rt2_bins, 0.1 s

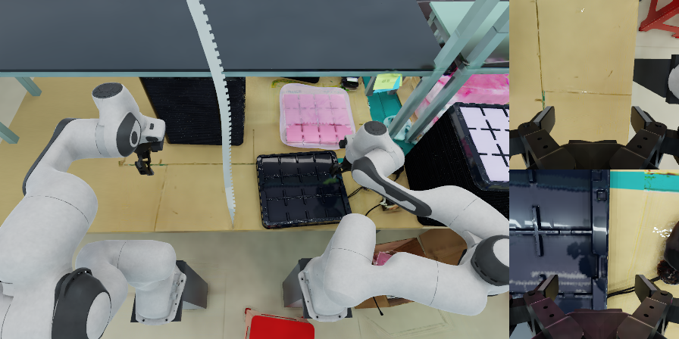R 388 -430 100, 0 1 -100, 7 -100 -1, 85. L 332 298 320, -1 -2 -100, -100 -1 1, 85. Camera -156 -26 1135, 49 -2 -87, -2 -100 1

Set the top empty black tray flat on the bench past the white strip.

0 128 128 124 128 127 128 120 128 128 128 128 128 128 0
